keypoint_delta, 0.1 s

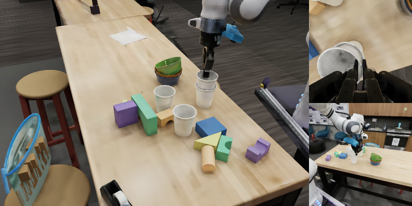R 195 534 925, -3 99 -11, 6 11 99, 10. Camera 653, 0 59 81, 100 0 0

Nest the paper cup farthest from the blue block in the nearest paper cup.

R500500500497496460502504539
